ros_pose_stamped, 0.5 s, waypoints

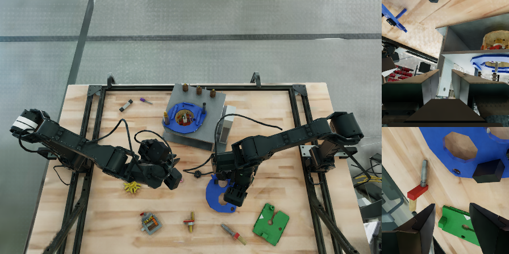R -138 -141 109, -49 1 -87, 77 -46 -44, 34. L -25 80 178, 44 -67 -60, 73 65 -19, 16. Camera -310 19 1023, 43 1 -90, 0 -100 -1
right_pose: {position: {x: -0.1380, y: -0.1414, z: 0.1091}, orientation: {x: -0.827, y: -0.502, z: 0.213, w: 0.138}}
right_gripper: {position: 0.0342}
left_pose: {position: {x: -0.0249, y: 0.0797, z: 0.1782}, orientation: {x: 0.327, y: 0.831, z: -0.259, w: 0.367}}
left_gripper: {position: 0.0158}

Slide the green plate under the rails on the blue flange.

right_pose: {position: {x: -0.1497, y: -0.2543, z: 0.0600}, orientation: {x: -0.849, y: -0.458, z: 0.233, w: -0.123}}
right_gripper: {position: 0.0331}
left_pose: {position: {x: -0.0251, y: 0.0798, z: 0.1780}, orientation: {x: 0.328, y: 0.831, z: -0.259, w: 0.366}}
